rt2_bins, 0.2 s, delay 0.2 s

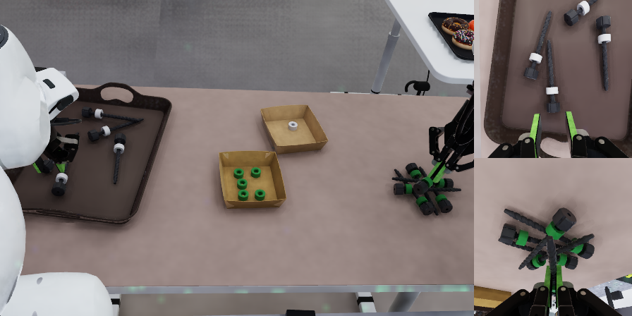R 399 -313 62, -28 41 -87, -82 -58 -1, 8. L 389 456 93, 34 0 -94, 2 -100 0, 35. Camera -256 197 709, 73 -10 -67, -7 -99 8

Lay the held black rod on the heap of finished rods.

0 128 127 128 128 129 128 255 128 128 128 128 128 128 153
